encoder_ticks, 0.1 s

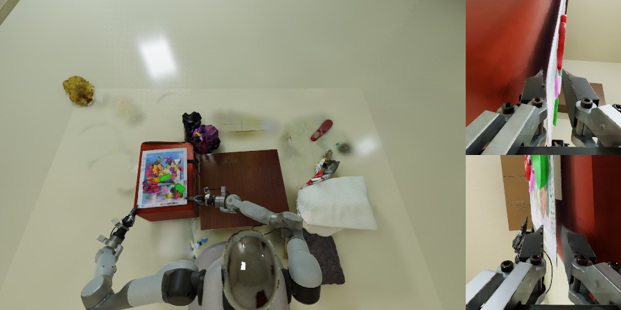R joints -20 81 -51 65 124 -20 -13, 410 316 152, 13 98 -15, -4 -15 -99, 15. L joints 86 -22 -10 -53 -136 36 63, 362 607 158, 93 -34 -17, 16 -6 99, 16. Camera 67 44 1445, 44 -1 -90, -1 -100 1
1815,2972,1471,2788,3455,1818,1895,15,3031,1800,1933,1449,500,2456,2764,16

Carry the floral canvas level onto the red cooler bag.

1849,2959,1478,2882,3514,1839,2093,30,3165,1951,1946,1315,337,2392,2679,30
